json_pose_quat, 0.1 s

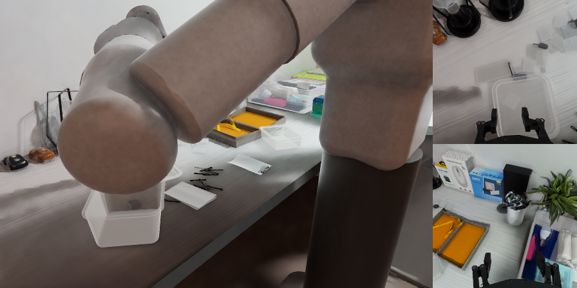R 366 -434 280, 77 30 -56, 39 -92 4, 70. L 418 257 108, 50 -10 -86, -36 -93 -10, 40. Camera -161 605 361, 62 -68 -39, -73 -68 0
{"right": {"position": [0.366, -0.434, 0.280], "rotation": [0.074, -0.863, -0.183, -0.464], "gripper": 0.070}, "left": {"position": [0.418, 0.257, 0.108], "rotation": [0.000, 0.945, -0.193, 0.266], "gripper": 0.040}}

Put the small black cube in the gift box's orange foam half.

{"left": {"position": [0.407, 0.271, 0.108], "rotation": [-0.021, 0.950, -0.242, 0.198], "gripper": 0.039}}
